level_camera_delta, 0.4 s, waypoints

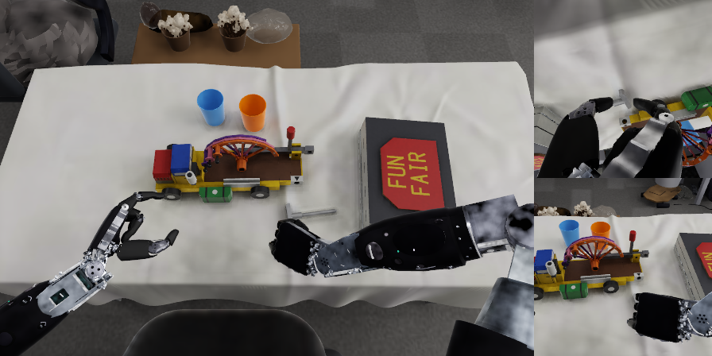R 52 711 179, -6 88 48, -97 -16 17, 26, tips 28 17 144, 16 66 141, 2 26 75, -14 30 76, -32 34 79. L -184 626 212, 86 24 45, -38 -27 88, 61, tips -16 7 143, -6 90 138, 6 33 70, 22 35 69, 39 39 69. Camera 772, 0 91 42, 100 0 0

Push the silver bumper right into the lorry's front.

R505499497499502508510t500499500i500501500m500500500 L523502502496503504513t500498500i500502500
